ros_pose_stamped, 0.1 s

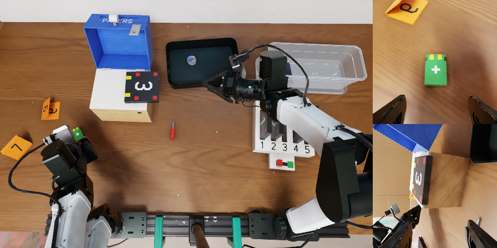R 391 -30 165, 26 90 -35, 13 -39 -91, 45. L 239 380 63, 67 36 -65, 49 -87 1, 54. Camera 62 33 786, 32 0 -95, 1 -100 0
right_pose: {position: {x: 0.3905, y: -0.0304, z: 0.1654}, orientation: {x: -0.820, y: 0.020, z: -0.145, w: 0.553}}
right_gripper: {position: 0.0446}
left_pose: {position: {x: 0.2393, y: 0.3803, z: 0.0625}, orientation: {x: -0.879, y: -0.230, z: -0.405, w: 0.100}}
left_gripper: {position: 0.0538}

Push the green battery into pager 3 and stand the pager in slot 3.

right_pose: {position: {x: 0.3854, y: 0.0092, z: 0.1418}, orientation: {x: -0.784, y: 0.057, z: -0.065, w: 0.615}}
right_gripper: {position: 0.0451}
left_pose: {position: {x: 0.2324, y: 0.3784, z: 0.0502}, orientation: {x: -0.886, y: -0.233, z: -0.388, w: 0.102}}
left_gripper: {position: 0.0545}
